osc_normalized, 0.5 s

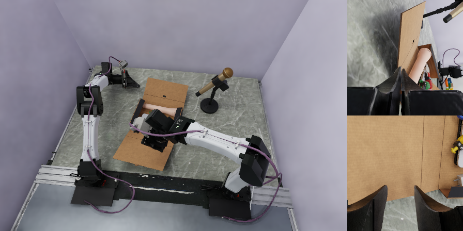R 147 45 154, 12 54 -83, 99 -16 4, 39. L 552 212 65, 24 -96 -14, -39 -22 89, 0. Camera -173 -46 924, 53 2 -85, 8 -100 2

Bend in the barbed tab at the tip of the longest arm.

[-0.301, 0.172, -0.028, -0.324, 0.042, 0.018, 0.10, 0.057, -0.185, -0.091, -0.072, 0.127, 0.039, 1.00]
